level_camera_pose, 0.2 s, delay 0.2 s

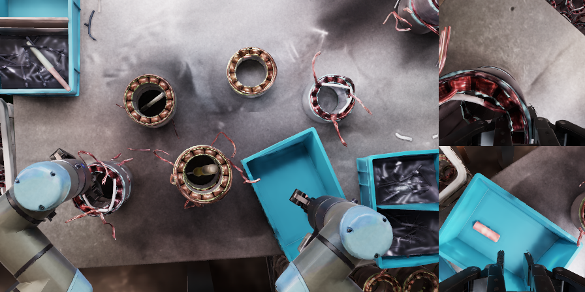R 271 950 -142, 0 100 0, -85 0 53, 26. L -221 1018 -72, 0 100 1, -67 0 74, 23. Camera 1158, 8 100 -1, 100 -8 0
R568738215500600500415500553026 L445755232500600501433500574023

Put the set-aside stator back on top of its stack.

L445760232500600501433500574000
